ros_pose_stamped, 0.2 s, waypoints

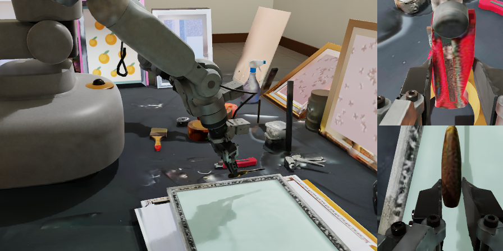R 455 -394 107, 35 10 -93, 26 -97 0, 15. L 480 108 152, 58 -65 -49, -76 -65 -3, 30. Camera 158 -1218 600, 19 91 -38, 98 -20 0
right_pose: {position: {x: 0.4552, y: -0.3939, z: 0.1066}, orientation: {x: -0.975, y: -0.128, z: -0.181, w: 0.025}}
right_gripper: {position: 0.0148}
left_pose: {position: {x: 0.4799, y: 0.1076, z: 0.1520}, orientation: {x: 0.781, y: -0.365, z: 0.466, w: 0.198}}
left_gripper: {position: 0.0302}

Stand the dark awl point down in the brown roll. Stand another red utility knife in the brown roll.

right_pose: {position: {x: 0.4547, y: -0.3938, z: 0.1065}, orientation: {x: -0.975, y: -0.127, z: -0.180, w: 0.024}}
right_gripper: {position: 0.0000}
left_pose: {position: {x: 0.4880, y: 0.1036, z: 0.1486}, orientation: {x: 0.782, y: -0.364, z: 0.467, w: 0.194}}
left_gripper: {position: 0.0000}
